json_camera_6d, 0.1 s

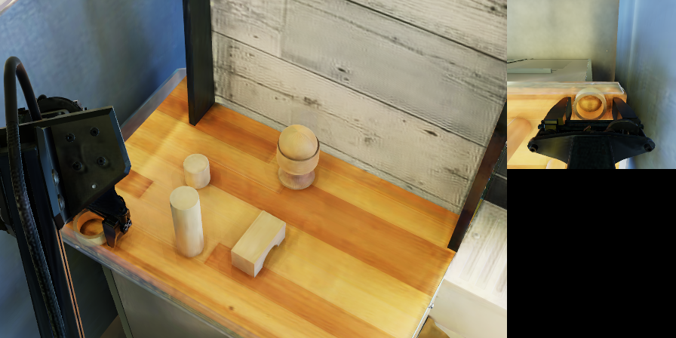R -172 56 795, 0 61 80, -85 -42 31, 56. Camera 681, 0 -60 -80
{"arm": {"position": [-0.172, 0.056, 0.795], "rotation": [-0.522, 0.677, -0.519, -0.853, -0.417, 0.314], "gripper": 0.056}}

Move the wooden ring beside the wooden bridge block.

{"arm": {"position": [-0.173, 0.055, 0.798], "rotation": [-0.520, 0.680, -0.516, -0.854, -0.422, 0.305], "gripper": 0.016}}
